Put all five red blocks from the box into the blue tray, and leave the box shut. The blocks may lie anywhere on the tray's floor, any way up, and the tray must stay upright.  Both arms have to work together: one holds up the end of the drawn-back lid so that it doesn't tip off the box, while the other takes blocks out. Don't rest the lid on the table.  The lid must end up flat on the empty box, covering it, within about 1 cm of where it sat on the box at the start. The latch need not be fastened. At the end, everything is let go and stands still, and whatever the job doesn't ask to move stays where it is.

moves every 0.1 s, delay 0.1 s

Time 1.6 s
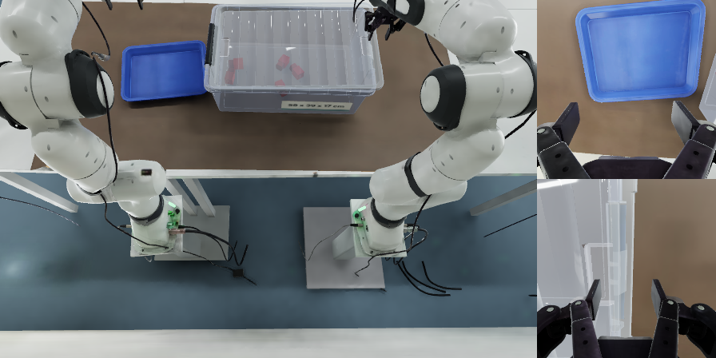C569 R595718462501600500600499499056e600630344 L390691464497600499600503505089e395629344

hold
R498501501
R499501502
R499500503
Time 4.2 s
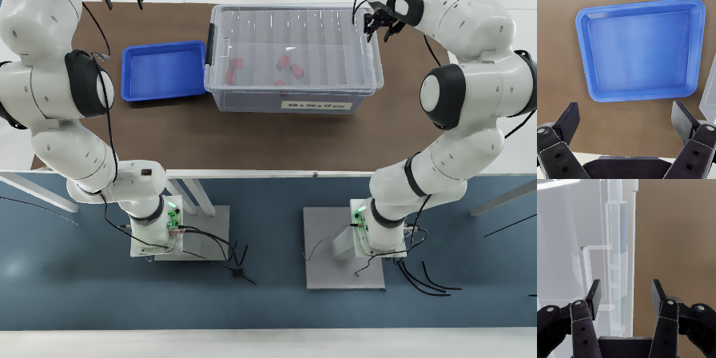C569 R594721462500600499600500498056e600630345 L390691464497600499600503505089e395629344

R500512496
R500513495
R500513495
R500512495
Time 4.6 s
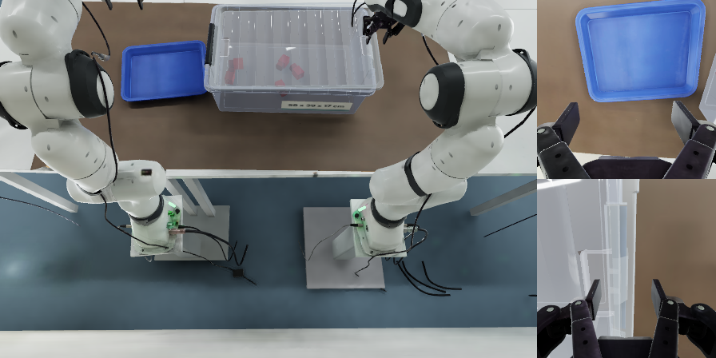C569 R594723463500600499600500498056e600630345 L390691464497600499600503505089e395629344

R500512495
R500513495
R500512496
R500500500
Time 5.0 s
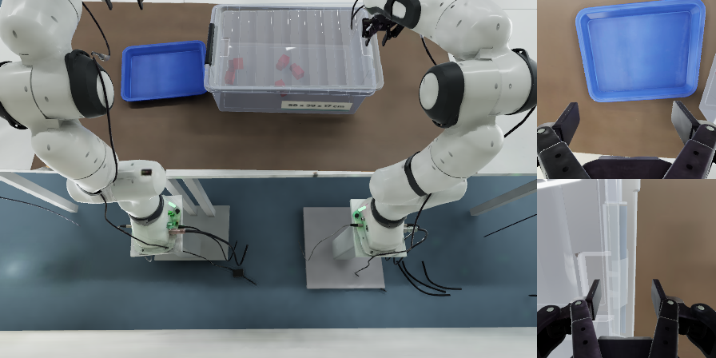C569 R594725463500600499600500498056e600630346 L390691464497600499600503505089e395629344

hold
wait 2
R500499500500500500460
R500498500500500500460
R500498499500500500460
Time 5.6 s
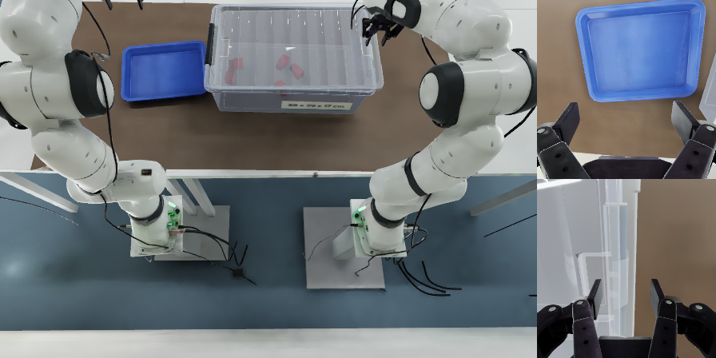C569 R594725463500600500600500498045e600630346 L390691464497600499600503505089e395629344

R501500498499500500462
R501501497499500500478
R501501497499500500481
R501501497499500500481
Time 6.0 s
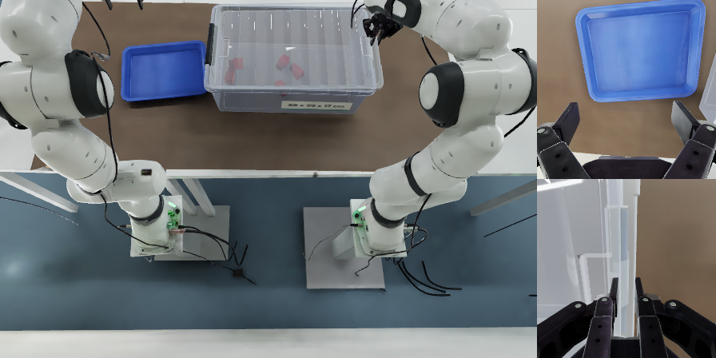C569 R594724463499600500600501498019e600630346 L390691464497600499600503505089e395629344

R501500497499500500481
R501500497
R501500497
R501500497
R501500497
R501500497
R501500497
R501500497
R501500497
R501501497
R501501498
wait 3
R505493499500499498490
R510485499500499496490
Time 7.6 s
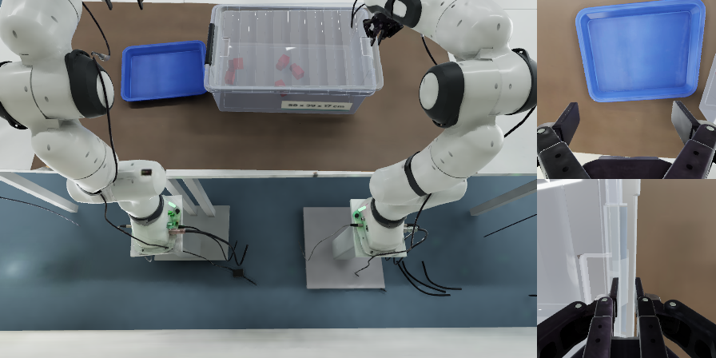C569 R594725463499600499600501498019e600630346 L390691464497600499600503505089e395629344

R527479499500499495490
R542474502502499494490
R561471505503499493490
R573471505504499493490
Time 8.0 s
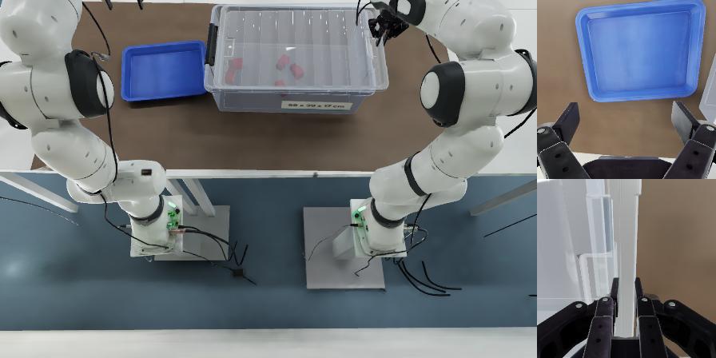C569 R601722461501600496600499497018e601630346 L390691464497600499600503505089e395629344

R578472506504498493490
R579475506504498493490
R578477507503498494490 L511502501500503500500
R577479508503498494490 L522504502500506500500
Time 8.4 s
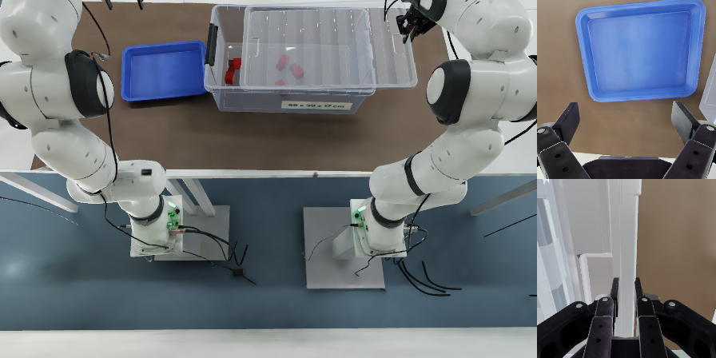C569 R623718460503600496600497497018e604630344 L390691464497600499600503505089e395629344

R578481509503498494490 L544509505500515500500
R579484511503497494490 L562514507500523499500
R580487513502497494490 L578520511500533499500
R581489514502497494490 L585524512500540498500
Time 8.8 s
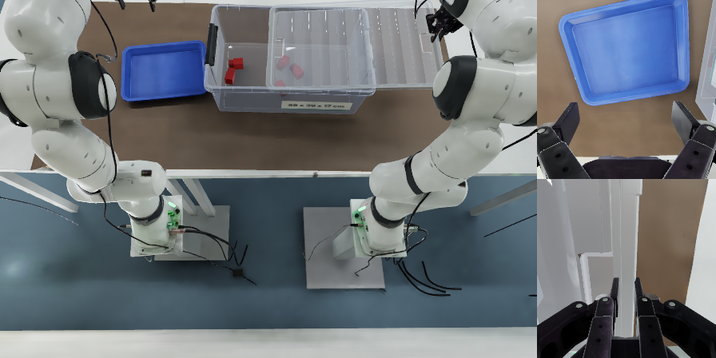C569 R645714458504600497600496496018e607630345 L402693465497600499599503490089e397629345

R581490515502498494490 L587527513499545498500
R582491516501498495490 L585528514499547498500
R582492516501498495490 L583529515500548498500
R581492517502498496490 L582527517500549497500
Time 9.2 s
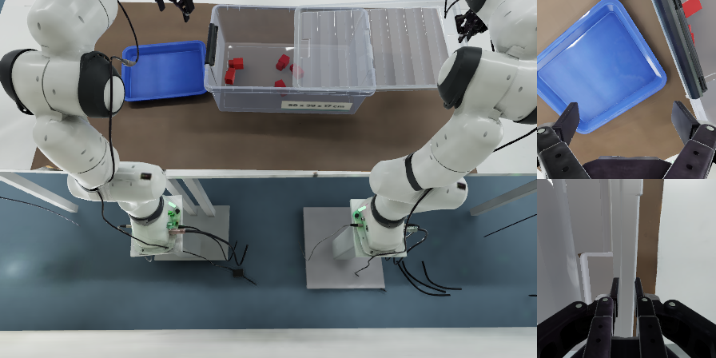C569 R669714456506600497600494497018e612632350 L428701466498600499585502447089e401631350

R574493518502498497490 L577529518500546498500
R568493518502498497490 L573530518500542498500
R555492518502498498490 L558529518501533499500
R545492519502498498490 L544526517501526500500
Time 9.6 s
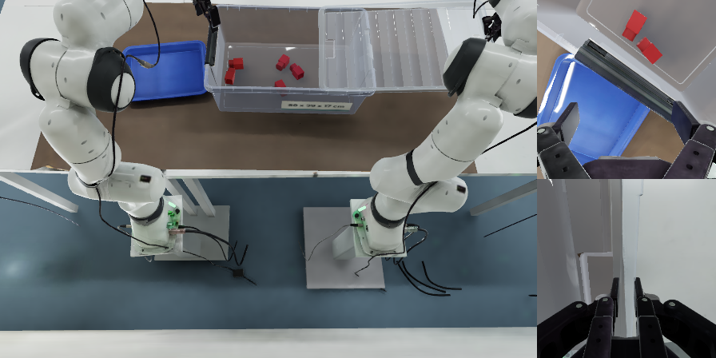C569 R688714455507600497600493497018e617636356 L449709468500600499556499417089e404633356

R529492518502498497490 L524515515502516501500
R518492518502498497490 L511506513502509501500
R510492516502498497490 L502498511502505501500
R507492515503498497490 L499495509502503502500
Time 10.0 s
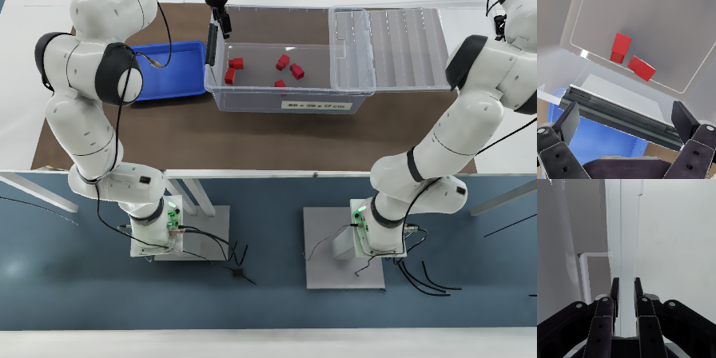C569 R698714456507600497600493497018e621639361 L460717469501600498539497408089e407636363

R506492514503499497490 L499495508502502502500
R506492513503499497490 L499497507502502502500
R506493513502499497490 L500499506
R505496511502499498490 L501500504
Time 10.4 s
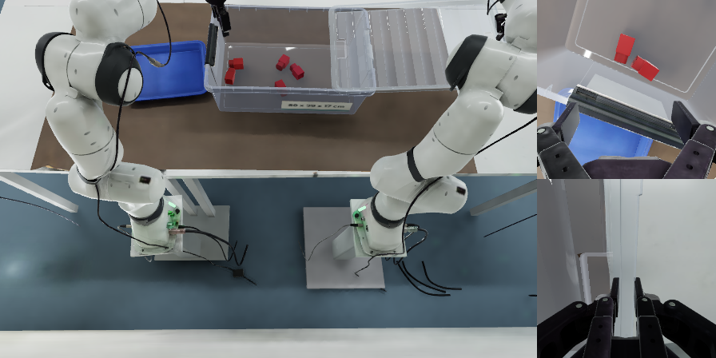C569 R698712458508600498600492498018e622639362 L460715471501600499537499407089e407636363

R503499508 L502501502
R502501505 L502501501
R501501502
hold
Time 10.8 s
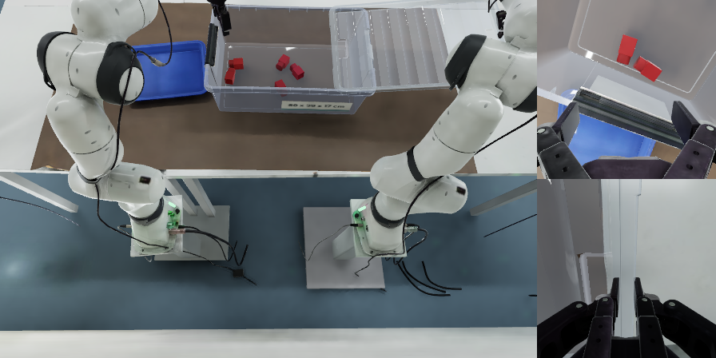C569 R699712460509600498600491499017e622640363 L460715472500600500536500407089e407637364

hold
L499499498
L499499498
L499499498
L499499498
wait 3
R499501498
R499501498
R498501499
R498501499
R498500499
R498500499 L506507500
R498500499 L513514502500501500500
R498500499 L522532504500503500500
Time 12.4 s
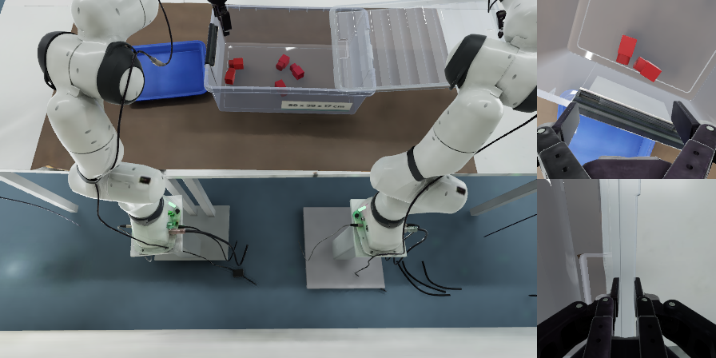C569 R700712460509600499600491499017e622640363 L461716472500600500536500407089e407637364

R498500499 L529550508500504500500
R498500499 L528571511500505500500
R498500499 L524584512500506499500
R498500499 L516585511500505499500
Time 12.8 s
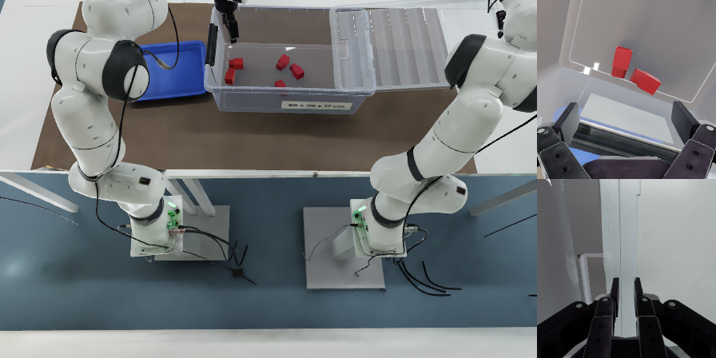C569 R700712460509600499600491499018e622640363 L467727472499600499531499405089e409640368

R498499499 L509580509501505499500
R498499499 L505568506501503499500
R498499499 L503557504
L501545503
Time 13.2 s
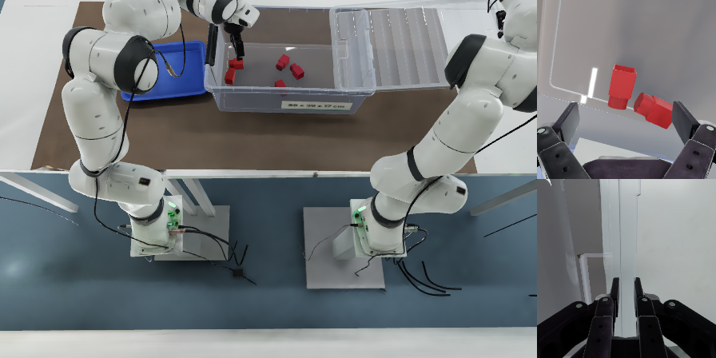C569 R700712460509600499600491499018e622640363 L470750474500600498528498404089e411645376

L500537503
L500531503
L499528503
L499525504
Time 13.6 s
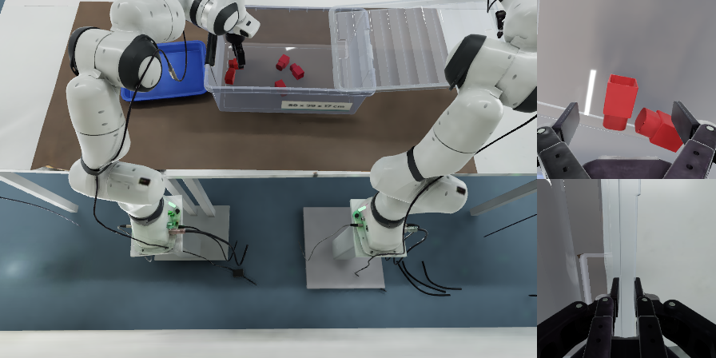C569 R699712460509600499600491499018e622640363 L471759474500600498526498404089e412648379

L499522504
L499519504
L499517504
L499514504502499500460
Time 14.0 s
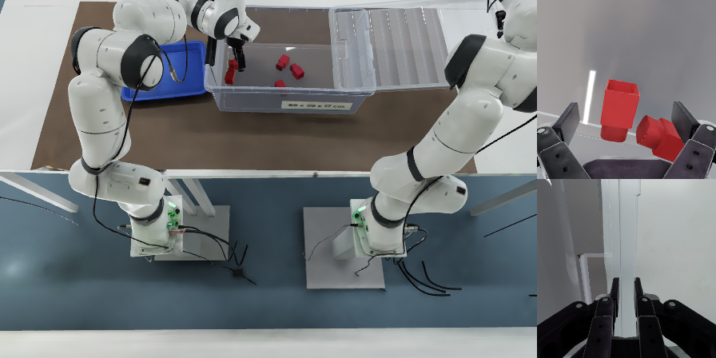C569 R699712460509600499600491499018e622640363 L471763474500600498526498403089e412649381

L498513504502499500460
L498511503502499500460
L499510503502499500460
L499509503502499500460
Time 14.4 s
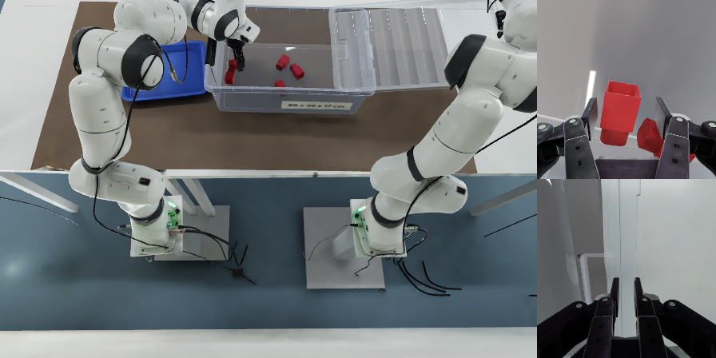C569 R699712460509600499600491499018e622640363 L471765474500600498526498403053e412650381

L499509503502499500460
L499508502501499500462
L499508502501499500469
L499508502501499500469
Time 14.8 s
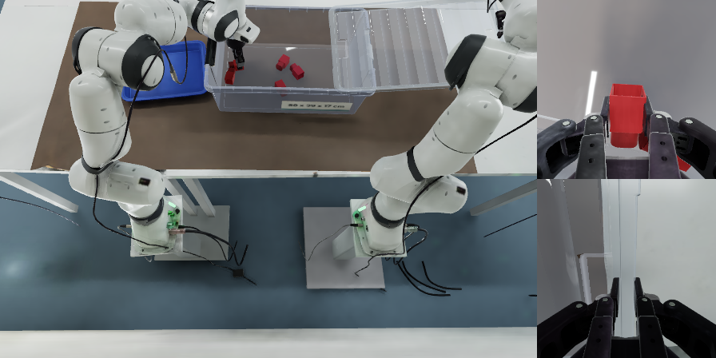C569 R699712460509600499600491498017e622640363 L471765474500600499526499403032e413650381

L499507502501499500469
L499497502
L499486502
L500463501
L500441500
L503419494500500501490
L507405488499501500490
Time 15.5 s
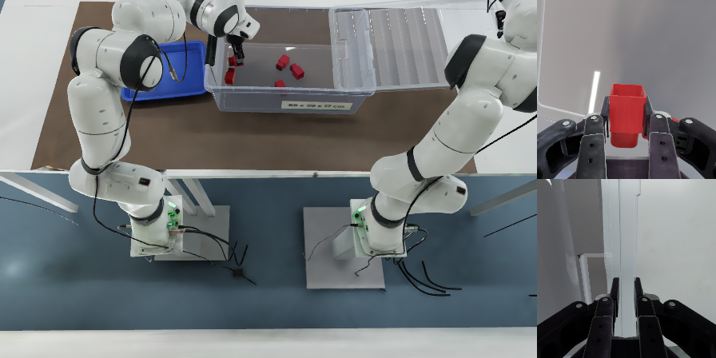C569 R699712460509600499600491498018e622640363 L471758476500600501526501403032e412648379

L511401481499502499490
L513403476498503498490
L496413471497503497490
L479422468496504497490
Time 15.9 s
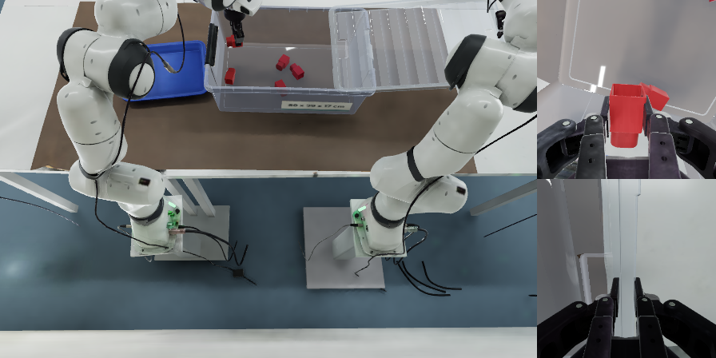C569 R699712460509600499600491498018e622640363 L472729473497600503525504403032e411641370

L453442467496505496490
L434458467496505496490
L419481467497505496490
L413499464497505497490
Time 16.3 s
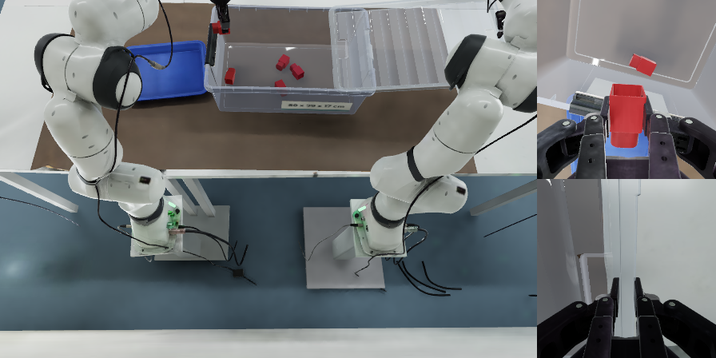C569 R699712460509600499600491498018e622640363 L459711468497600502521503402032e407635359

L416518464497505497490
L422531466499504496490
L429544470499504495490
L434552473500504495490
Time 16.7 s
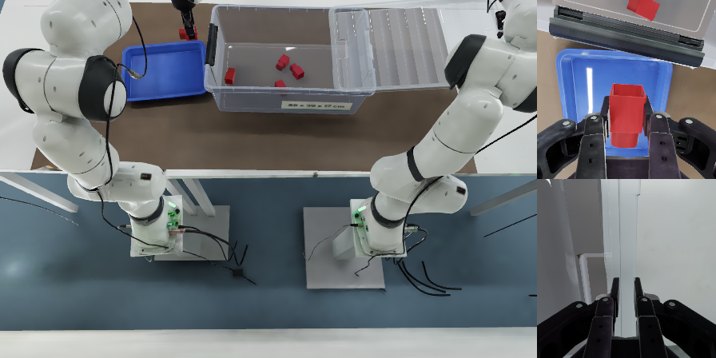C569 R699712460509600499600491498017e622640363 L432715462496600500518501402032e401630348

L440559476500504495490
L445562479500504495490
L453563481500503495490
L460562484500503495490
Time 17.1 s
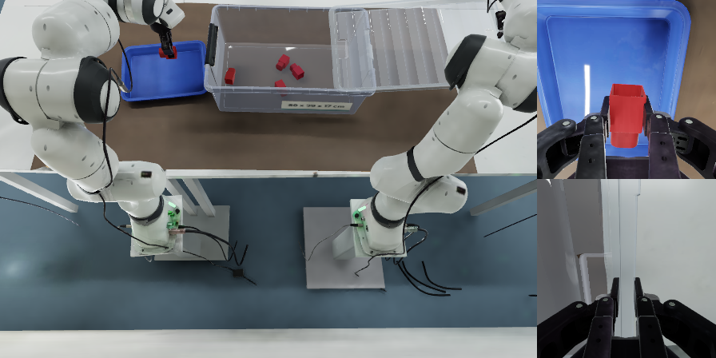C569 R699712460509600499600491498017e622640363 L413731459496600499515500401032e399629344

L474560489500502495490
L486559493500501496490
L496553498500501496490
L502547500500501496490
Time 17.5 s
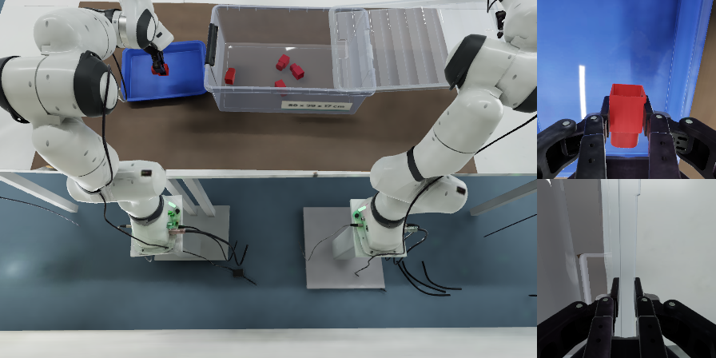C569 R699712460509600499600491498017e622640363 L401751454497600500513500401032e397630347

L502534501500501496490
L502524502500501497490
L501514502
L501509501
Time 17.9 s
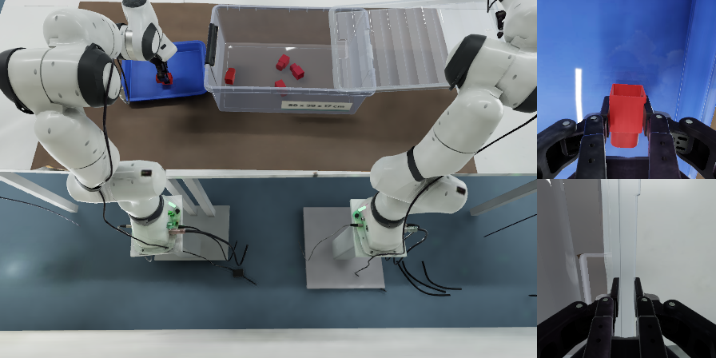C569 R699712460509600499600491498017e622640363 L401762454498600499512500401032e396632353

L500506501500500497528
L500505500500500498528
L500504500500500498528
L500504501500500498521
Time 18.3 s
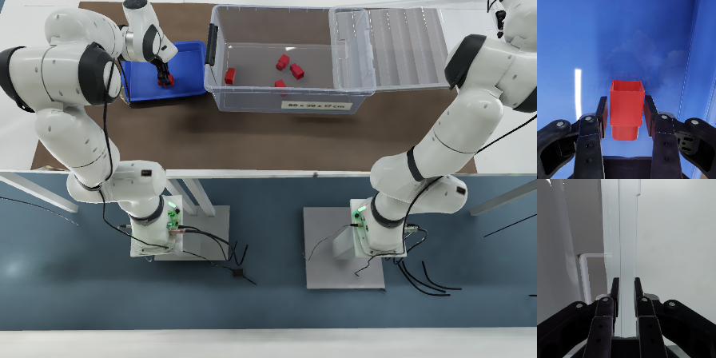C569 R699712460509600499600491498017e622640363 L401763454498600499512500401045e396632355

L500503501501500498509
L500503501
L500503500
L500502499
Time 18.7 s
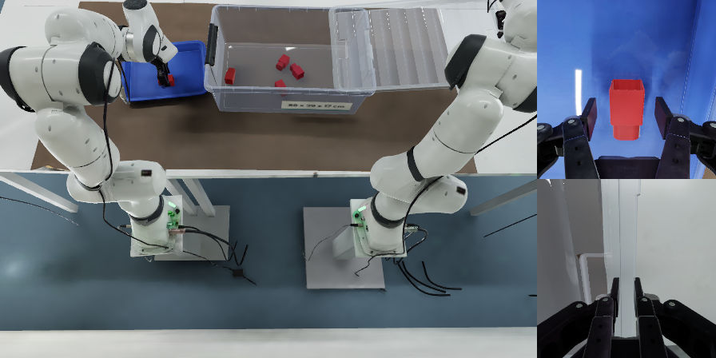C569 R699712460509600499600491498017e622640363 L401763455498600500512500401060e396632355

L501501500
L502500500
L503500500
L503500500
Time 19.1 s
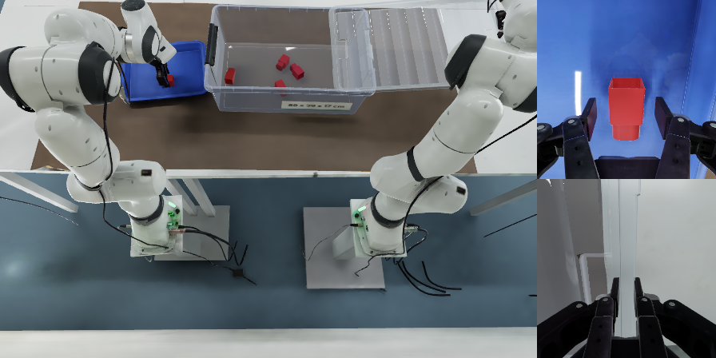C569 R699712460509600499600491498017e622640363 L401764454499600500512500401060e396632355

L502500500
hold
hold
hold
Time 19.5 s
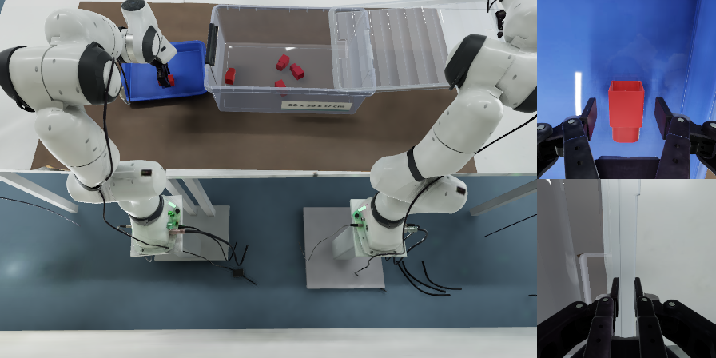C569 R699712460509600499600491498017e622640363 L402764454500600500512500401060e396632355

hold
L500488500
L500476500
L508452500500502500500
L515430499499503501500
L531413497499505502500
L544406495500506504500
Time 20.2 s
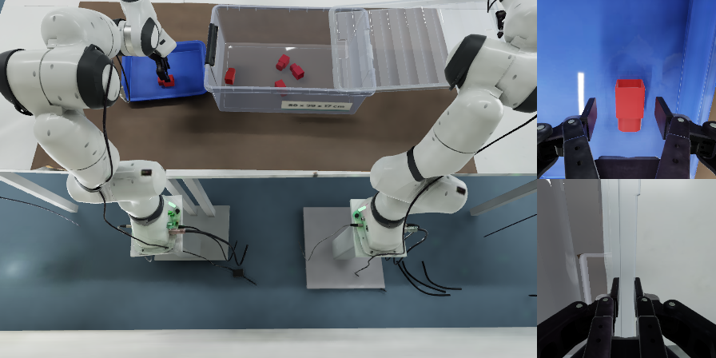C569 R699712460509600499600491498017e622640363 L404754456500600500511500401060e397631351

L557409494500507504500
L565416494500507505500
L572431496500507506526
L576443500500507507526
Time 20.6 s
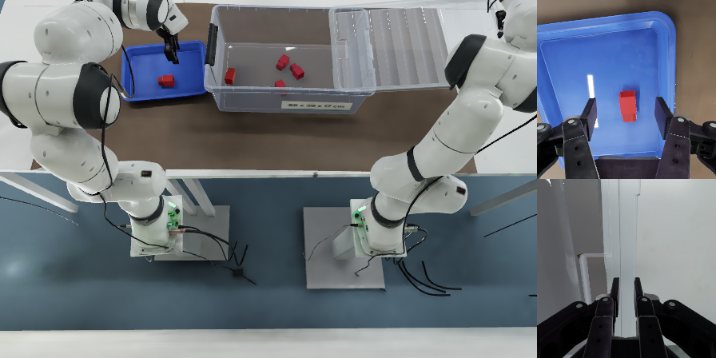C569 R699712460509600499600491498017e622640363 L418732455498600501502501400060e399629341

L577462503500507508526
L575476507500507509514
L560492511499505509500
L547502513499503508500
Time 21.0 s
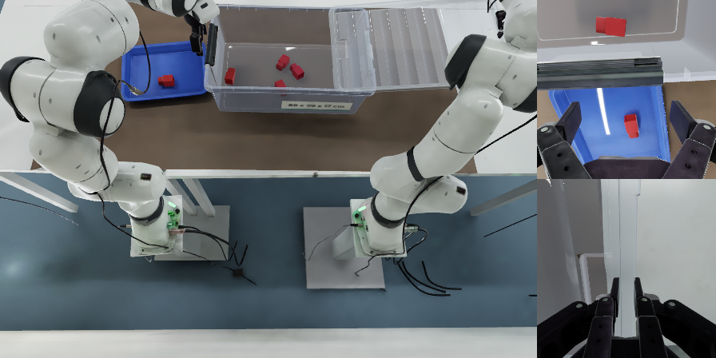C569 R699712460509600499600491498017e622640363 L447717453495600503490502401086e403629341

L524505514499500507500
L507502512499499506500
L496497509500498506500
L492493506501497506500
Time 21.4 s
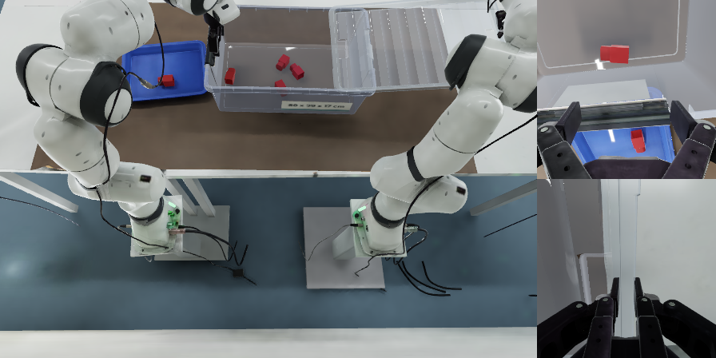C569 R699712460509600499600491498017e622640363 L458720455494600501486500401086e405631349

L491491504501497506500
L491492504501497506500
L494493503501498505500
L497496503501499503500
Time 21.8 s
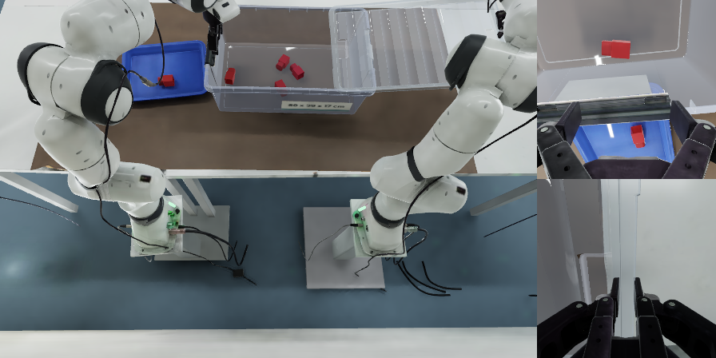C569 R699712460509600499600491498017e622640363 L456718456491600501487500401086e405631350

hold
L500502501
L500503501
L500502501
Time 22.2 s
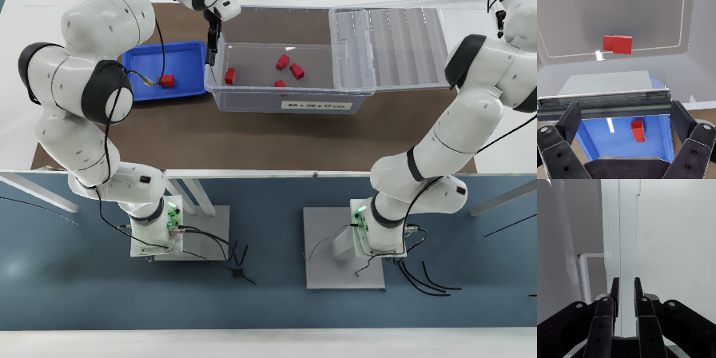C569 R699712460509600499600491498017e622640363 L456717456489599502488501401086e406631350

hold
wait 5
L510506501
L520513502
L529534506500502501500
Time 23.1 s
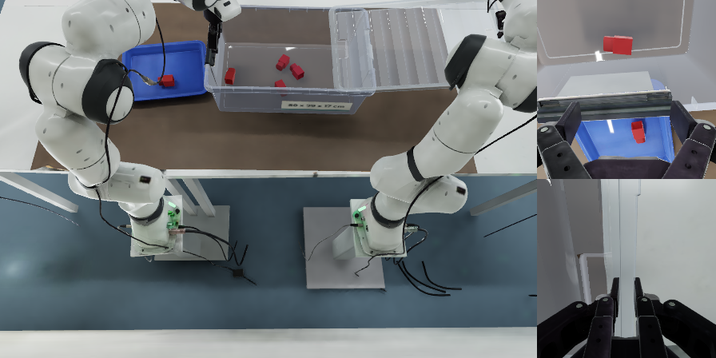C569 R699712460509600499600491499017e622640363 L456718456489599502488500401086e406631350

L536554510500503502500
L528575512500506503500
L518588513499508503500
L506587510499507502500
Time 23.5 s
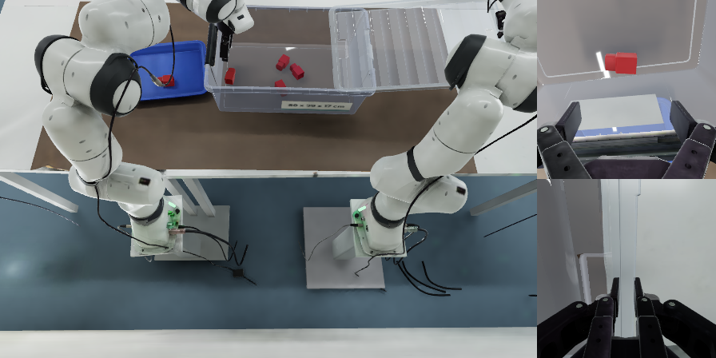C569 R699712460509600499600491499017e622640363 L464732458485599503484500401086e409635358

L497581506499504501500
L493566503
L490553501
L491536500
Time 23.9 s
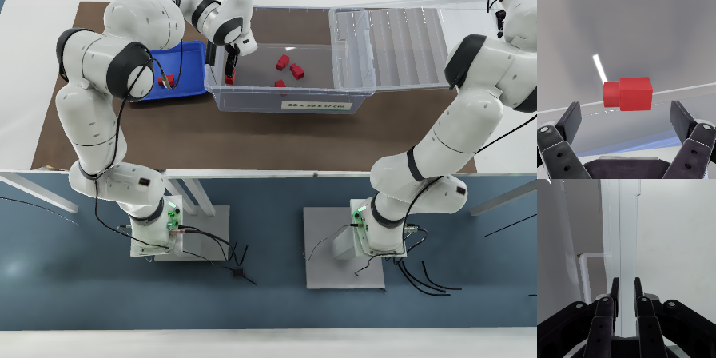C569 R699712460509600499600491499017e622640363 L465757460483599501479498402086e412641370

L492525500
L494515499
L496509499
L497505499502499499460
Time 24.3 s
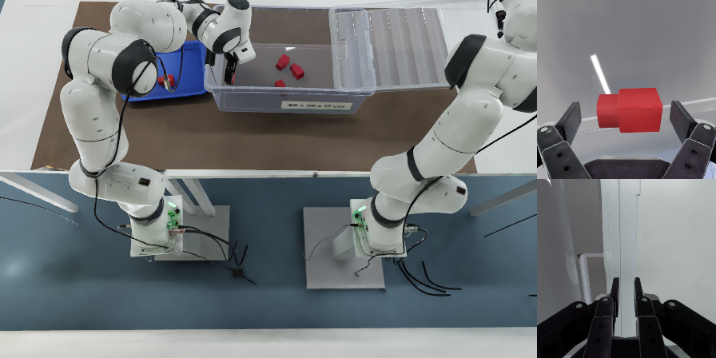C569 R699712460509600499600491499017e622640363 L463765461483599501478497402086e412643373

L497504499502499499460
L497503499502499499460
L497503498501499499460
L497503498501499499460
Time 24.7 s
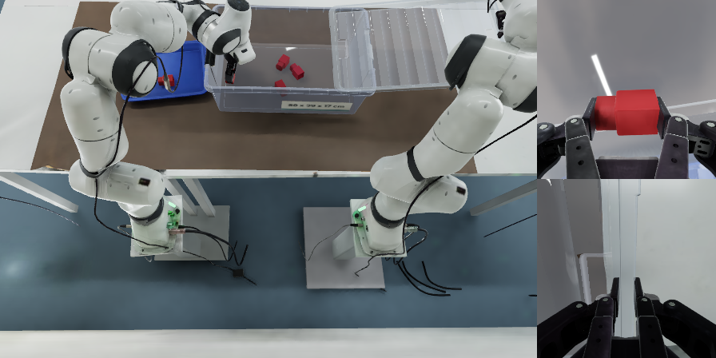C569 R699712460509600499600491499017e622640363 L463766461483599502478498402057e412644374

L497503498501500499460
L497503498501500499460
L497503498
L497503498
L497503498
L498491498
L500479497
L504454496501499499490
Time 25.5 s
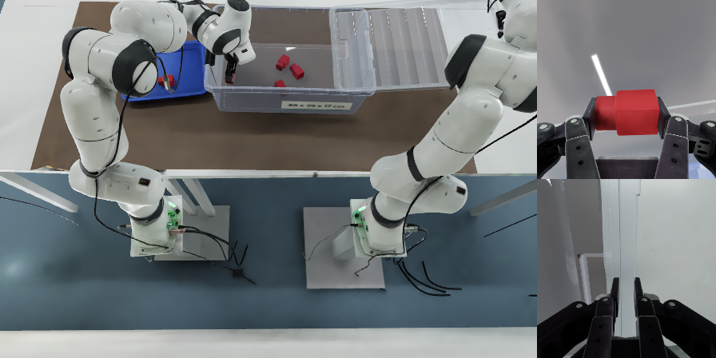C569 R699712460509600499600491499017e622640363 L463766461483599502479498402057e412643373

L507431494
L510409488500497499490
L513397483499495498490
L508394478498494498490
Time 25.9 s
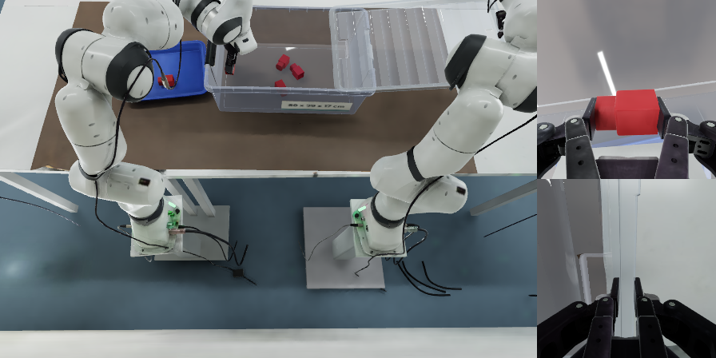C569 R699712460509600499600491499017e622640363 L465750462482598505480501402057e411640367

L502396476497494498490
L478411477497493497490
L457425479496493497490
L433449482496493496490
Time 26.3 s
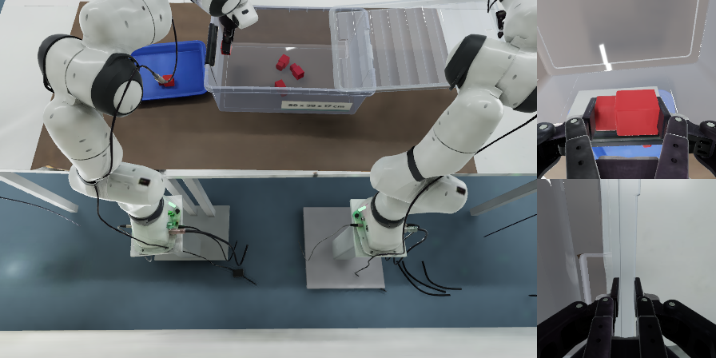C569 R699712460509600499600491499017e622640363 L463720458481598505488503401057e409634356

L417466485496494496490
L409489484496494496490
L408505481496494496490
L413523478497494495490
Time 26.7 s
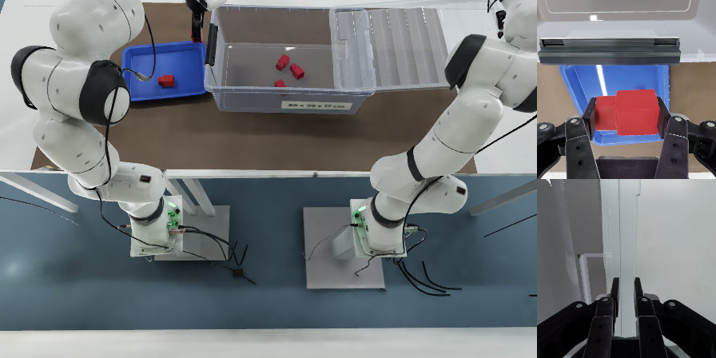C569 R699712460509600499600491499017e622640363 L441710459480598503496502400057e404631348

L420534480498494495490
L426544480499495495490
L430550481499495495490
L433555482500495495490
